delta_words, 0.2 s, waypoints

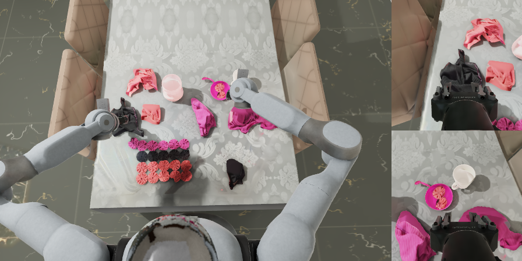R 164 1153 578, 5 92 38, 99 0 -12, 46. L -356 1166 480, -5 90 43, 99 0 10, 54. Camera 1236, -1 94 34, 100 1 0

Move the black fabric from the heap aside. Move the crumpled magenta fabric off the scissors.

R right 24 up 1 near 26 tipaway 1 ccw 3 open 1 L right 0 tipaway 0 open 1
